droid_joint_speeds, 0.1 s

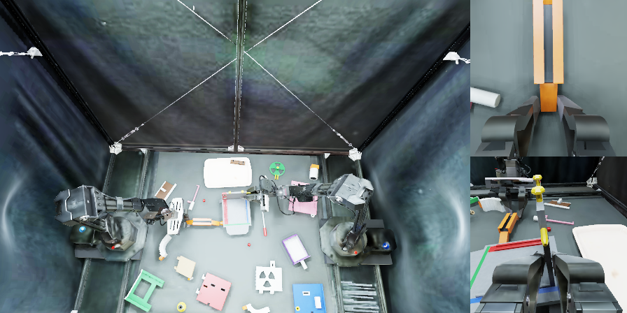R joints -39 19 45 -48 -53 22, 172 -38 85, -1 94 -33, 100 0 -3, 7. L joints 21 -5 58 162 -24 37, 66 201 18, -3 -29 -96, -100 1 3, 18. Camera -212 12 1254, 44 -1 -90, 2 -100 2

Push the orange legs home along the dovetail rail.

[-0.03, -0.12, 0.01, -0.06, -0.02, 0.03, 1.00, 0.00, 0.00, 0.01, -0.01, 0.01, 0.01, 0.81]
